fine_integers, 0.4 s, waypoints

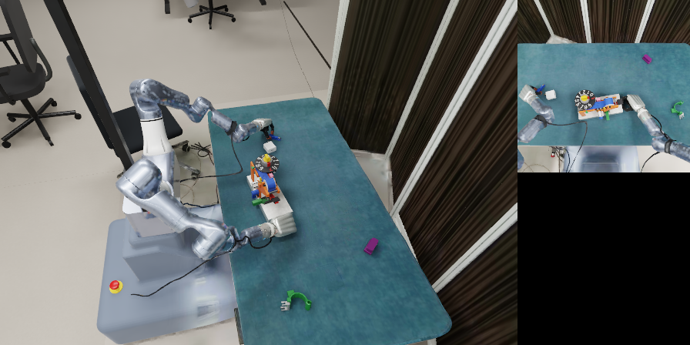R 433 -125 18, -15 83 -54, 98 18 0, 0, tips -16 102 94, -38 109 128, -34 77 77, -48 82 64, -65 80 58. L 524 402 8, 43 -26 -86, 50 86 0, 17, tips -6 102 111, 12 114 144, 13 82 71, 32 78 72, 49 80 66. Camera 225 -829 1142, 12 65 -75, 98 -19 -1
43270,-12549,1815,-14462,-17247,-7912,11,-1566,10217,9373,-3756,10910,12774,-3430,7750,7717,-4754,8165,6444,-6525,8035,5819,52401,40193,843,6825,25359,-1904,1670,-565,10157,11075,1209,11404,14443,1312,8158,7150,3239,7844,7220,4928,8026,6561

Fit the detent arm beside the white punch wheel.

42925,-11747,1889,-14294,-17275,-7835,0,-1625,10192,9512,-3726,10749,12693,-3420,7750,7701,-4753,8165,6444,-6525,8034,5819,50571,40080,3727,5751,25687,-1571,0,-564,10154,11082,1209,11404,14443,1312,8159,7149,3239,7844,7220,4928,8026,6561
